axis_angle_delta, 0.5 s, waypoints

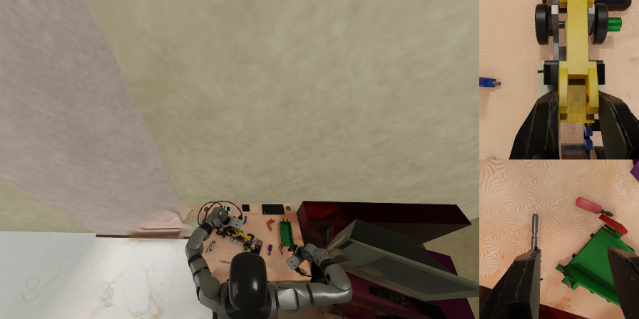R 205 -246 75, 18 23 -96, 70 66 29, 44. L 306 55 100, -21 -51 -83, -93 37 0, 24. Camera -55 50 1145, 64 0 -77, 2 -100 2

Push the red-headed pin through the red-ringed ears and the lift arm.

right position: -1.2 -4.9 -1.6; rotation: -1.00 0.00 -0.05 21.5; gripper: 4.5
left position: 0.0 0.0 0.0; rotation: 0.65 -0.64 -0.40 0.2; gripper: 0.0
